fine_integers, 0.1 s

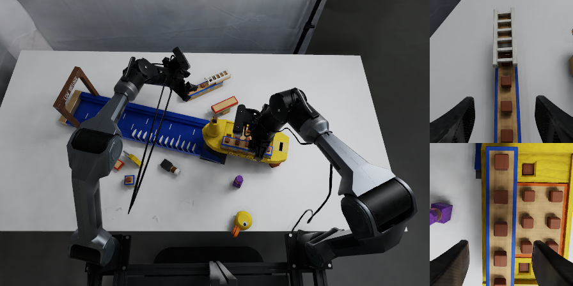R 292 -130 150, 3 18 -98, 97 -23 -2, 53. L 537 65 100, 38 -59 -71, -88 -46 -10, 52. Camera -6 2 851, 38 -2 -92, -1 -100 2
29211,-13034,15023,-23641,-18653,-1994,5293,53713,6521,10028,22354,-14243,9899,5155

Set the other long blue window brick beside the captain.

29240,-13075,15058,-23645,-18663,-1996,5324,53931,6251,8119,22180,-13740,9427,5198
